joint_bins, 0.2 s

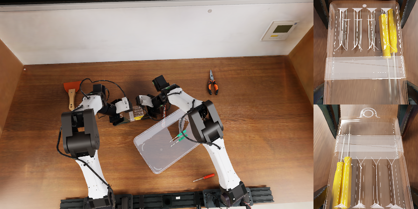R joints 27 146 112 -37 -47 -66, 420 103 15, -15 75 -65, 98 19 -1, 75. L joints 4 124 81 -42 36 84, 406 182 15, 8 -60 -80, -99 -16 2, 75. Camera -1 55 940, 45 -3 -89, -5 -100 1

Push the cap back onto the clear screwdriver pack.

128 128 126 132 125 129 164 127 129 128 130 134 128 163
